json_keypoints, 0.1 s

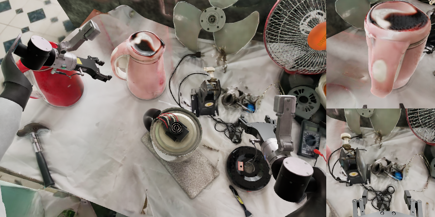R 463 -225 211, 80 13 -59, 15 -99 -2, 71. L 587 307 152, 40 -50 -77, -78 -62 0, 65. Camera 129 1 901, 42 8 -91, 18 -98 0
{"right": {"points": [367.1, -241.0, 281.1, 456.3, -180.5, 211.6, 469.5, -270.1, 209.7]}, "left": {"points": [539.0, 366.9, 244.4, 553.8, 280.3, 152.3, 620.1, 333.1, 152.3]}}

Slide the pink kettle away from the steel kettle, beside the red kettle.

{"left": {"points": [539.8, 365.2, 247.3, 554.1, 278.0, 155.4, 621.6, 331.2, 155.7]}}
